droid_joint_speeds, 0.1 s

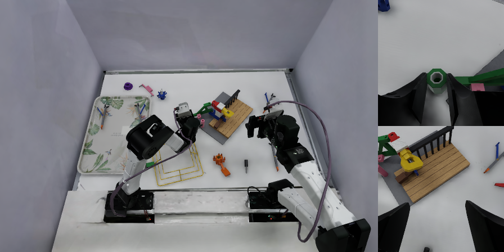R joints 14 41 32 -12 0 0, 279 -233 202, 90 23 -38, 25 -97 0, 82. L joints -45 121 50 53 -50 -28, 416 59 47, 97 11 -22, 16 -96 24, 28. Camera -173 54 959, 50 0 -87, -1 -100 0

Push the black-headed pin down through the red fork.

[0.00, 0.00, 0.00, 0.00, 0.00, 0.00, 0.00, -0.03, 0.07, -0.02, 0.15, -0.05, 0.28, 1.00]
